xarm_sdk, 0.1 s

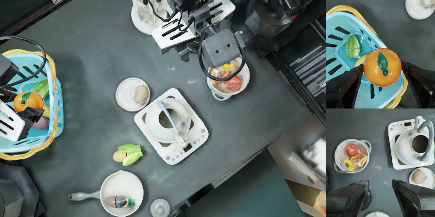R -9 -162 214, -31 2 -95, 11 99 -1, 35. L 112 200 191, 14 -33 -93, -92 -39 0, 59. Camera -125 3 703, 11 -8 -99, -58 -82 0
right.set_servo_cartesian([-9.1, -162.2, 214.4, -179.1, -18.2, 173.5])
right.set_gripper_position(476)
left.set_servo_cartesian([111.7, 200.3, 191.5, -179.9, -21.0, -66.8])
left.set_gripper_position(805)

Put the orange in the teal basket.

right.set_servo_cartesian([-9.2, -161.9, 214.5, -179.2, -18.2, 173.5])
right.set_gripper_position(479)
left.set_servo_cartesian([130.7, 212.2, 177.3, -180.3, -20.4, -66.6])
left.set_gripper_position(242)
